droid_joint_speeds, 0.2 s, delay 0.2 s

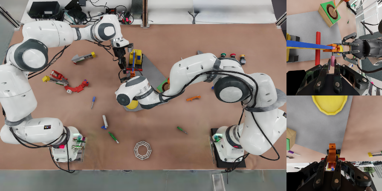R joints 40 46 38 -92 -84 111 -60, 391 99 131, 71 -6 -71, 8 100 -1, 30. L joints 5 44 -43 -92 -2 101 55, 427 153 149, -63 -21 -75, -77 5 63, 13. Camera -83 20 1058, 34 0 -94, 0 -100 0

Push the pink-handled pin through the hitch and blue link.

[0.00, 0.00, 0.00, 0.00, 0.00, 0.00, 0.00, 1.00, 0.01, -0.01, 0.00, -0.01, 0.00, 0.00, 0.01, 1.00]
